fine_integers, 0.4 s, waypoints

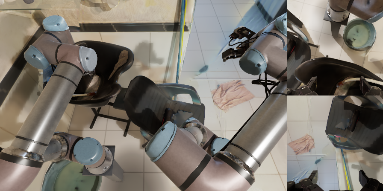R 373 -368 1119, 45 2 -90, 1 100 2, 88. L 322 366 1035, -3 2 -100, -24 97 3, 88. Camera -189 37 1689, 54 2 -84, 1 -100 -2
37334,-36828,111885,156,26803,285,8758,32186,36616,103514,3728,-30955,-360,8760

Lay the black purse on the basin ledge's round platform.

37336,-36831,111889,157,26802,284,8760,36469,27358,109753,2579,-31325,-828,8760
